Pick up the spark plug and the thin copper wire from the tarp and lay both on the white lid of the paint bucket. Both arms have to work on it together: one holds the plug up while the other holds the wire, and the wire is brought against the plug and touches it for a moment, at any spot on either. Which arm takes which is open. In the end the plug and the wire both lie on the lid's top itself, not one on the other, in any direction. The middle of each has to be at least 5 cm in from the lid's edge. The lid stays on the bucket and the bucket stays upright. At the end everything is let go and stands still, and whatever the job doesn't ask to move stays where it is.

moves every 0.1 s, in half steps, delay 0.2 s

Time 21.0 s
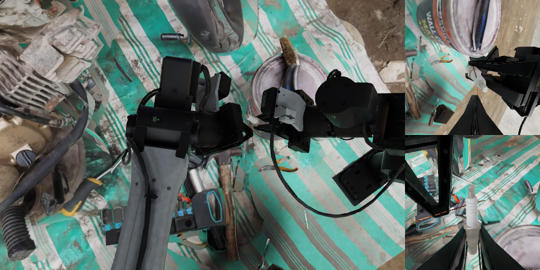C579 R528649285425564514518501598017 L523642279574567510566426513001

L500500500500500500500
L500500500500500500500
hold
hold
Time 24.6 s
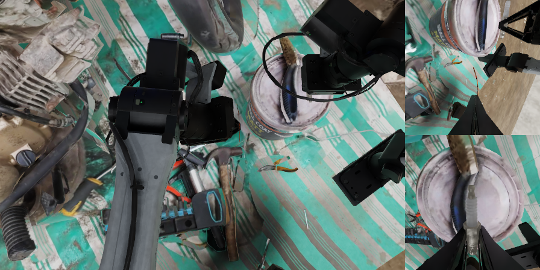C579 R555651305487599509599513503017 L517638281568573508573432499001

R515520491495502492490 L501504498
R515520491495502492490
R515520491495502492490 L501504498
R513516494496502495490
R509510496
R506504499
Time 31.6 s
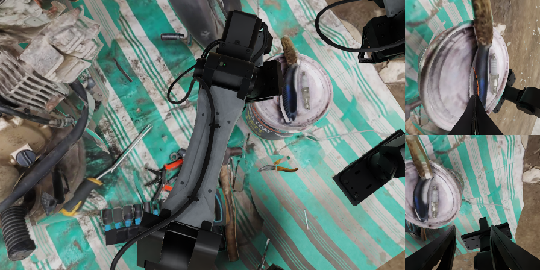C579 R580635314498600505598501522043 L540656306563576516577436495001

R502496501 L506500499
L504500500
L504500500
L504500500
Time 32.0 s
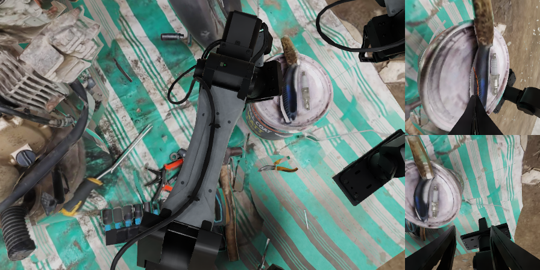C579 R580634314498600505597501523043 L540656306563576516577437495001

L504500500
L504500500
L504500500
hold
L502496501
L501496503
L501496503
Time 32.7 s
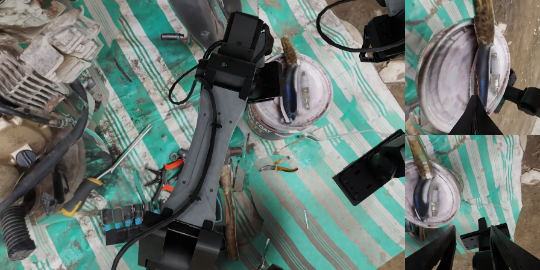C579 R580634314498600506597501523043 L541657305563576515577437495001

L501496503
L501494503
L501494503
L501494503
L505496503502500497500
L510498504502502497500
L509506501
L507512497497502498500
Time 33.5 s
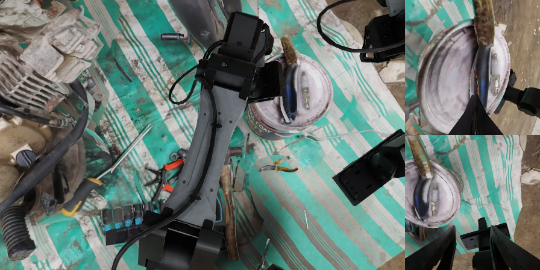C579 R580634314498600506597501523043 L541657306563576516577437494001

L504516498
L502518497494502499500
L502520497494502499500
L502518497
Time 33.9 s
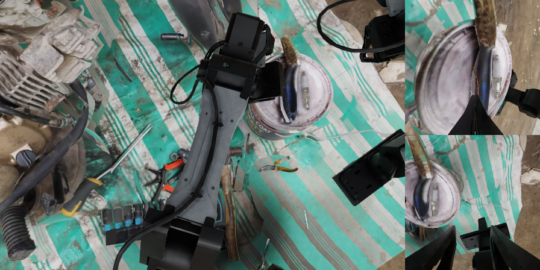C579 R580634314498600506597501523043 L541659306563576515577437495001

L502512497
L502510497497502498500
L503516495494502499500
L503520495494502499500
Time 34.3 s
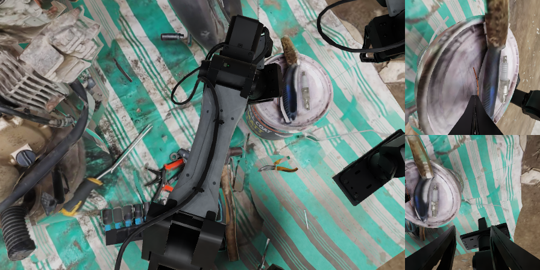C579 R580634314498600506597501523043 L541662306563576514578437496001

L500500500500500500500
hold
hold
hold
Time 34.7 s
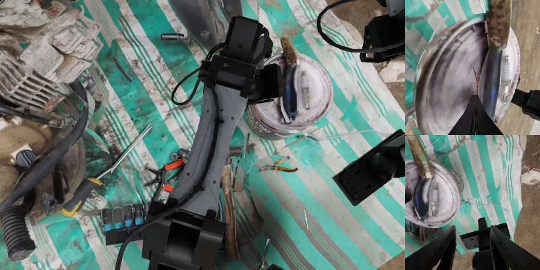C579 R580634314498600506597501523043 L542662306563576513577437496001

L500500500500500500514
L500502500500500500508
hold
L496504500
L498504499
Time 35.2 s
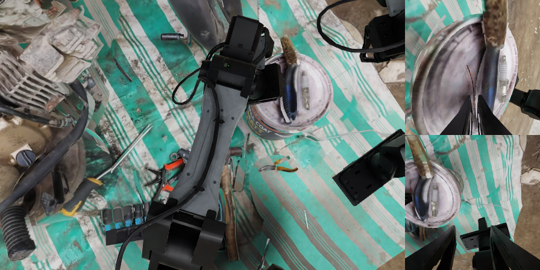C579 R580634314498600506597501523043 L542662306564576514577436496007

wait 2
L495492497
L493482496
L482454491
L470428491
